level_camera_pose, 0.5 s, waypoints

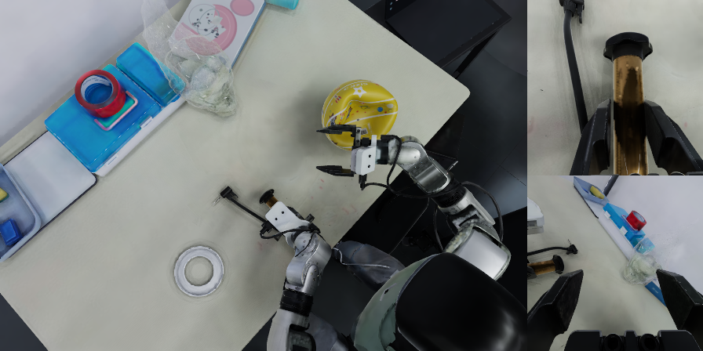R 116 780 301, -97 22 14, -2 -59 81, 73. L 37 946 205, -34 73 59, 71 -22 67, 26. Camera 977, -1 95 30, 100 1 0
R529695325403522514498441581073 L509737301466573559571478567026

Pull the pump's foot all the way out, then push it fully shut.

R529695325404522514498441581073 L501723301459567562555464575001
